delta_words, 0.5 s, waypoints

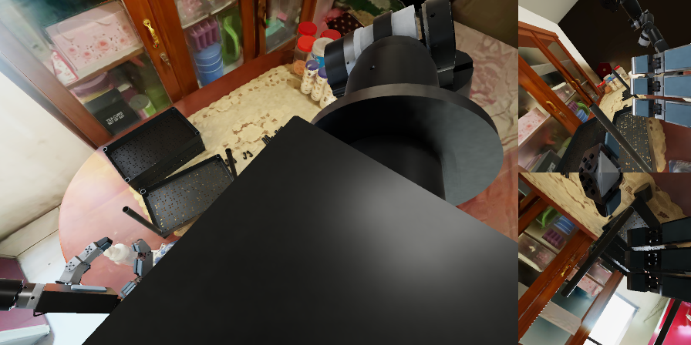R -26 722 301, -41 0 91, 91 2 41, 37, tips -111 -65 131, -107 -109 131, -81 -126 130, -58 -144 123. L -333 603 125, 9 0 100, 100 0 -9, 49, tips -111 63 133, -114 119 133, -89 138 133, -65 156 125. Base. Head -52 62. Camera 875, 0 89 46, 100 0 0

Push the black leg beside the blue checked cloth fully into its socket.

R right 0 close 1t500500500i501501500m500501500r500500500 L left 1 up 1 near 2 tipaway 0 close 1t500500500i500500500m500500500r500499500 B500500500 E500500
